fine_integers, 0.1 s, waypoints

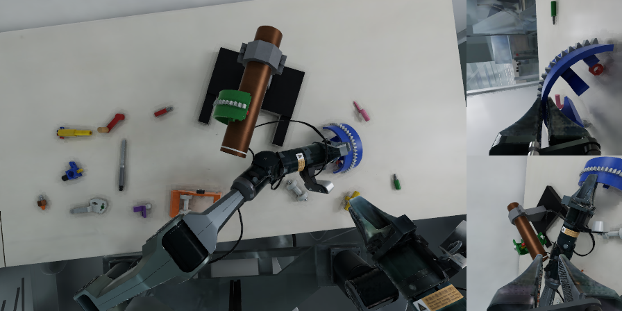R 206 -220 294, 69 28 -66, -62 -25 -75, 22. L 315 -299 78, 17 -95 -25, -2 25 -97, 6. Camera 296 -17 696, 2 1 -100, -5 -100 -1
20583,-21955,29430,-19656,13320,-5953,2155,31454,-29945,7775,-1815,23824,-18390,643

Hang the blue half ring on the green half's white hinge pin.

20530,-21963,29415,-19654,13252,-6000,2180,31494,-30112,7961,-1804,23762,-18401,0
